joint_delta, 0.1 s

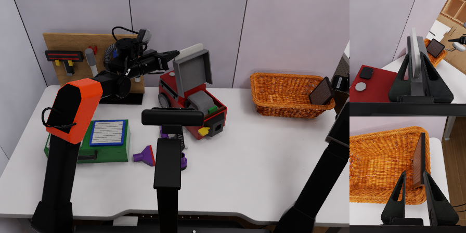R joints -37 124 -118 38 36 -15, 464 -562 171, 83 8 -56, -5 -97 -22, 24. L joints -25 120 -98 -25 -29 -21, 478 1 278, 57 -82 1, -77 -53 36, 12. Camera -385 -19 859, 70 2 -71, 3 -100 0

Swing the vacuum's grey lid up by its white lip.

R500500500500500500501 L525526488484487426499
